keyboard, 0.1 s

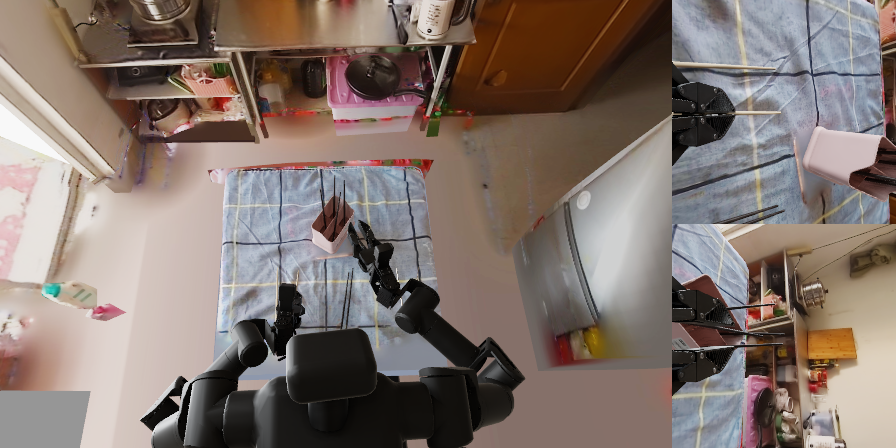R 55 1168 484, -36 24 90, 93 17 32, 25. L -149 1316 294, 5 77 64, 100 1 -8, 4. Camera 1377, -1 92 39, 100 1 0

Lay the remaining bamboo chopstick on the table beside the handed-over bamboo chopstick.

R> a1 f5 s9 k2 e1 z8 L> a18 f2 w1 x4
